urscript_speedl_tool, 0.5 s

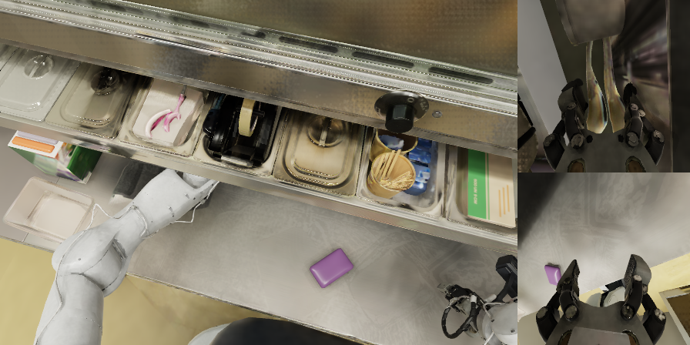R 422 767 48, 10 95 30, 63 17 -76, 83. L 24 816 517, 72 20 67, -21 98 -7, 67. Camera 864, 0 91 42, 100 0 0

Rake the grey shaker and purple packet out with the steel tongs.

speedl(in_tool([0.000, 0.000, 0.000, 0.00, 0.00, 0.00]), a=5) # right
rq_move(76) # right
speedl(in_tool([0.101, 0.002, -0.054, 0.04, 0.38, 0.07]), a=5) # left
rq_move(195) # left
